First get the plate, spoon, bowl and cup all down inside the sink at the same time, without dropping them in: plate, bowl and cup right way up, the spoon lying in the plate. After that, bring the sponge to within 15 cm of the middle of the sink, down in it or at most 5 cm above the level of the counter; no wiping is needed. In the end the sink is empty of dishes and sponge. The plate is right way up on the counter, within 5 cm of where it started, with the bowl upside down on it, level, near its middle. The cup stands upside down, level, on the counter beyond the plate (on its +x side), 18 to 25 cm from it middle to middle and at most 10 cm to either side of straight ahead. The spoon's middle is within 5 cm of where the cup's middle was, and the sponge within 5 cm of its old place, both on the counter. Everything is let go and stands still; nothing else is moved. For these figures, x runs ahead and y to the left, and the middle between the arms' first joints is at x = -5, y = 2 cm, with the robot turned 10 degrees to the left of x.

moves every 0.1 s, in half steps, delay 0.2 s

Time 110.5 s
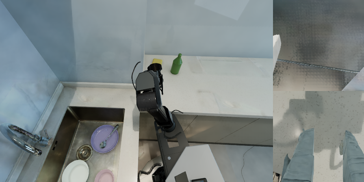C554 R523675378494593537594493534029 L521657156407535488488503599101

R451506455496478490500
R442508445493472490500
R458504462497480494500
R455502465499478496500
R448502458496478493500
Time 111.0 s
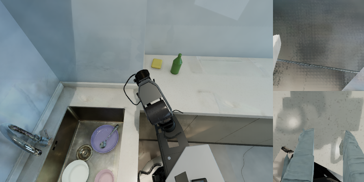C554 R513677367495595532587488548029 L521657156407535488488503599101

R437502449494472491500
R454502467496478496500
R454504464497478497500
R451506458497478494500
R439506448496472493500
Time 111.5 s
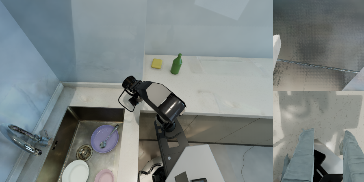C554 R501678358495596529577485562029 L521657156407535488488503599101

R455504462497480494500
R458510460496480493500
R454514455499480490500
R443518447499474490500
R461516460497480491500
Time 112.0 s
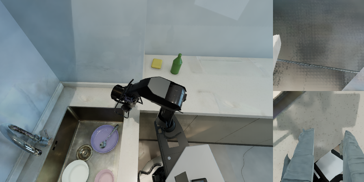C554 R490679348495596527566483573029 L521657156407535488488503599101

R465520458499482490500
R460522455502482490500
R450526443500476489500
R467522460502482490500
R470526460502484490500
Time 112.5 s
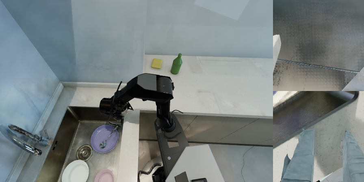C554 R479682338496596527552479583029 L521657156407535488488503599101

R465530453504482490500
R456534443504478490500
R471530458502484490500
R475532460503486489500
R470536454506484489500
